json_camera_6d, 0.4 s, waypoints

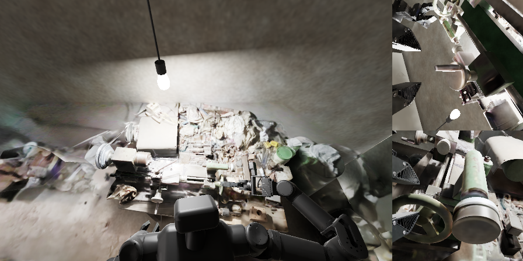R 171 323 975, -77 16 61, 63 31 72, 45. L -233 509 880, 48 -87 11, -75 -48 -46, 51. Camera 1161, -1 -62 -78
{"right": {"position": [0.171, 0.323, 0.975], "rotation": [0.077, -0.939, 0.336, 0.628, 0.307, 0.715], "gripper": 0.045}, "left": {"position": [-0.233, 0.509, 0.880], "rotation": [-0.453, -0.135, 0.881, -0.750, -0.476, -0.459], "gripper": 0.051}}

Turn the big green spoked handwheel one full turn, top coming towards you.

{"right": {"position": [0.166, 0.327, 0.978], "rotation": [0.072, -0.938, 0.339, 0.629, 0.306, 0.715], "gripper": 0.046}, "left": {"position": [-0.233, 0.509, 0.880], "rotation": [-0.453, -0.135, 0.881, -0.750, -0.476, -0.459], "gripper": 0.050}}
